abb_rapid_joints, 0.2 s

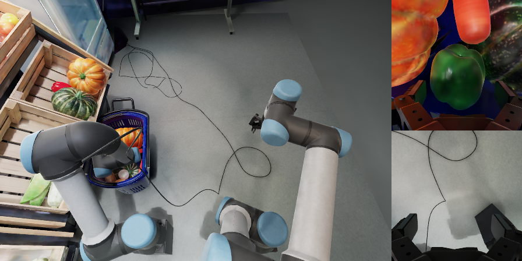R joints -204 -117 115 -90 -90 18, 333 -249 630, 3 -2 -100, -66 -75 -1, 85. L joints -161 -55 128 -177 -87 92, 437 551 234, 20 12 -97, -93 -28 -23, 80. Camera -96 24 1362, 54 1 -84, -1 -100 -2
T_ROB_R: MoveAbsJ [-204.0,-117.3,115.3,-90.2,-90.0,17.6], vmax, fine, tool0;
T_ROB_R: g_MoveTo 85.0;
T_ROB_L: MoveAbsJ [-161.4,-54.7,128.2,-177.2,-87.2,91.7], vmax, fine, tool0;
T_ROB_L: g_MoveTo 79.6;

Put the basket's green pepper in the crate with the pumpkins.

T_ROB_L: MoveAbsJ [-161.3,-51.1,126.8,-179.7,-87.3,91.9], vmax, fine, tool0;
T_ROB_L: g_MoveTo 75.6;
